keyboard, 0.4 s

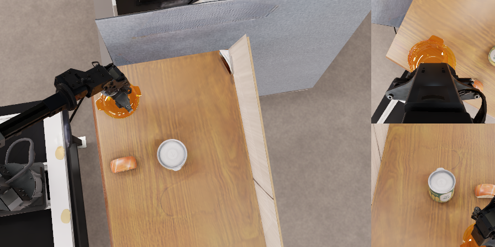R -149 830 202, 1 100 1, 68 0 -73, 22. Camera 915, 0 99 17, 100 0 0

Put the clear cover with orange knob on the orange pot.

> a2 f5 w2 x22
